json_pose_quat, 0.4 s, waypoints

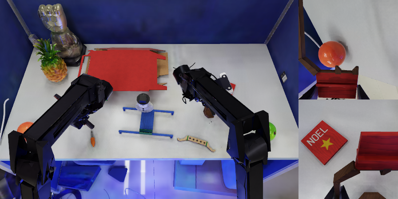R 459 -291 97, 28 -67 -69, -96 -22 -17, 4. L 389 273 124, 12 71 -69, -42 -59 -68, 41. Camera 4 -4 846, 52 -4 -85, -7 -100 0
{"right": {"position": [0.459, -0.291, 0.097], "rotation": [0.178, 0.697, -0.599, 0.351], "gripper": 0.004}, "left": {"position": [0.389, 0.273, 0.124], "rotation": [0.391, -0.892, 0.223, 0.033], "gripper": 0.041}}

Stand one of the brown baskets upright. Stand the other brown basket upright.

{"right": {"position": [0.465, -0.284, 0.095], "rotation": [0.270, 0.687, -0.493, 0.461], "gripper": 0.000}, "left": {"position": [0.394, 0.273, 0.135], "rotation": [0.450, -0.815, 0.351, 0.100], "gripper": 0.000}}
